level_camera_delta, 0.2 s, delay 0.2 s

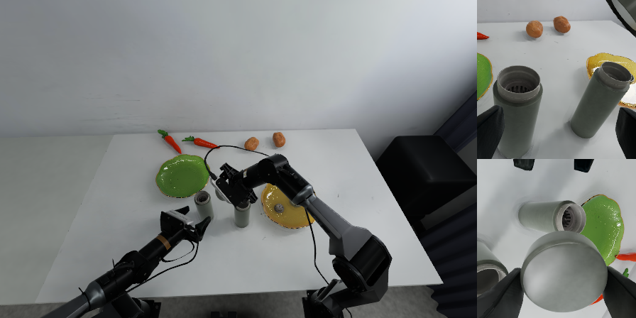R -34 590 362, -54 81 22, -66 -57 50, 61. L -134 657 305, 54 33 77, 84 -21 -50, 86. Camera 854, 0 77 64, 100 0 0

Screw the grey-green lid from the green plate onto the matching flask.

R501527516509493480460 L488545524517506520502
